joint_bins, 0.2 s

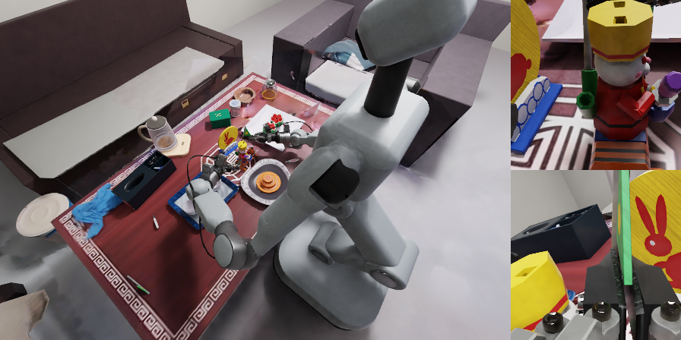R joints -65 71 12 77 41 10 -35, 524 -49 141, 75 67 0, 61 -68 -41, 7. L joints 40 -49 10 -72 -32 -10 56, 487 77 136, 24 -91 -34, -97 -25 0, 96. Camera -49 535 1035, 36 -43 -83, -76 -65 0

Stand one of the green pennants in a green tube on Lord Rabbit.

130 126 122 125 131 132 130 0 128 128 128 128 128 128 128 245
